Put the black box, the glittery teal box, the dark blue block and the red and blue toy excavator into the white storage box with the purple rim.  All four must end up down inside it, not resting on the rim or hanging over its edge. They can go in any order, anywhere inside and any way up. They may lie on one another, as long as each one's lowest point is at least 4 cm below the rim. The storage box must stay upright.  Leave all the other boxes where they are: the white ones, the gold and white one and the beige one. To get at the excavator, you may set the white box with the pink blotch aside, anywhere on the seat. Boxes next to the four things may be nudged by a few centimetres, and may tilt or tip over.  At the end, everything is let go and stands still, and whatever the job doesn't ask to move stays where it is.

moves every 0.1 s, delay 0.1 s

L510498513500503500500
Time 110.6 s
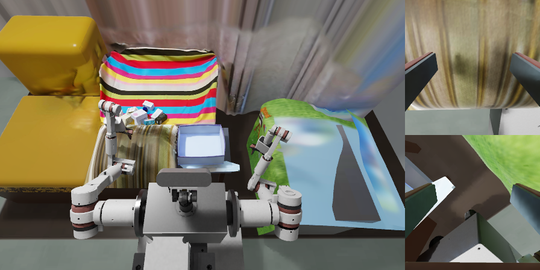C558 R589802397500600500574500433079e577794354 L390783419501600503600499499079e388776375

R499499502 L517498526500506500500
R499498503 L525497537500510501500
R500499502 L530498544500512501500
L531499545500513501500
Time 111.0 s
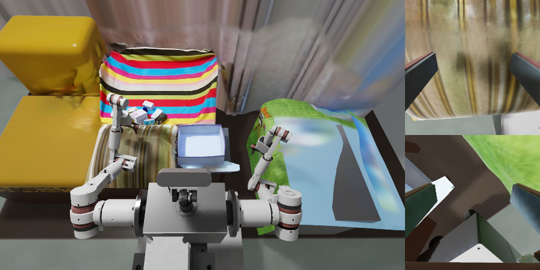C558 R589802397500600500574500433079e577794353 L401782434501600503599500486079e391770380

L531500546500514501500
L531503546500515500493
L531505546500515501493
L531510545500516501484
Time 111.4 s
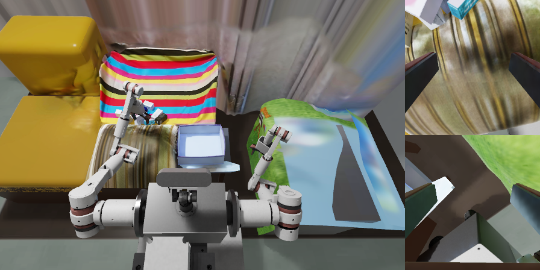C558 R590802397500600500574500433079e577794353 L416783454501600504593501463073e395757388

L530513545499518501488
L527518541499516501484
L525521539500513501490
L515523526500507500494
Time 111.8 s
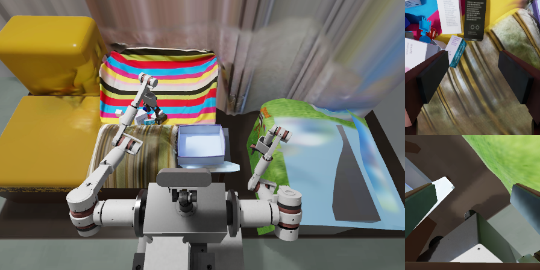C558 R589802397500600500574500433079e577794353 L430791473500600503580502440052e401743393

L506525512
L500515505
L498505500
L497502500
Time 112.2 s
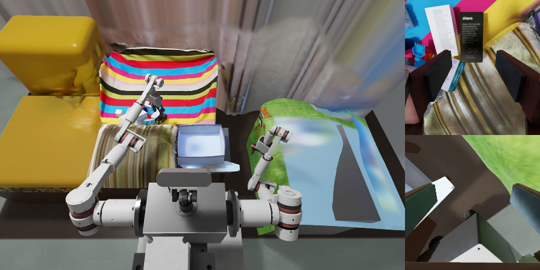C558 R589802397500600500574500433079e577794353 L433796476501600503579501439052e405739394

L497502501
L496502501
L496503500
L498502500
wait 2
L497513500
L496527499499499500500
L497526498
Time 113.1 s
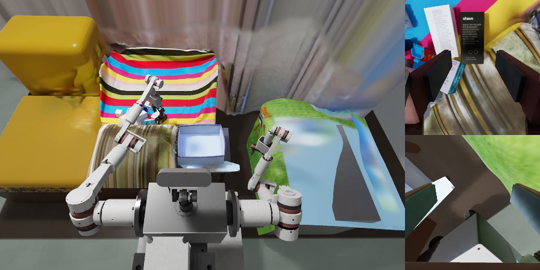C558 R590802397500600500574500433079e577794353 L433801476501600503579501439052e405741394

L498519499
L499517499
L500515500
L500515500
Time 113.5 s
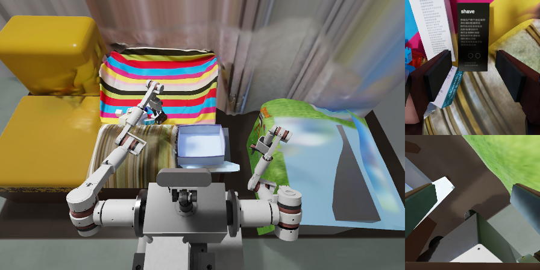C558 R590802397500600500574500433079e577794353 L432808476502600503580500440052e405744393

L499514500
L499508499500499500467
L500502499500499500467
L501501500500500500479
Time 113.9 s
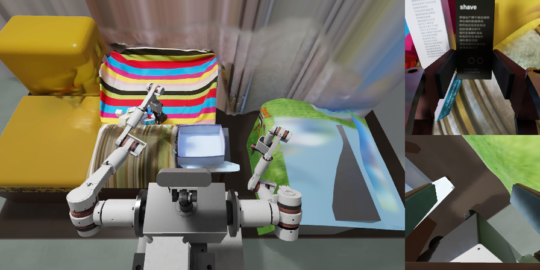C558 R590802397500600500574500433079e577794353 L432812476501600503580500440032e405746392

L500500500500500500488
L500500500500500500488e495499501
L500500500500500500488
hold
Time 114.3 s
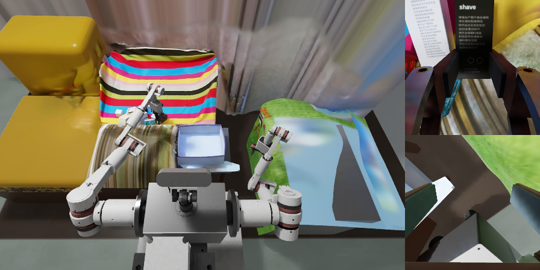C558 R590802397500600500574500433079e577794353 L432812476501600503580501440032e404745392

hold
hold
hold
L500484500
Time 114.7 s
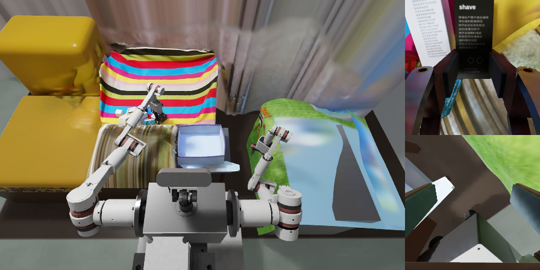C558 R590802397500600500574500433079e577794353 L432812476501600503580501440032e404745393

L501468499
L513464497
L525467495501501499490
L542480493503506497490
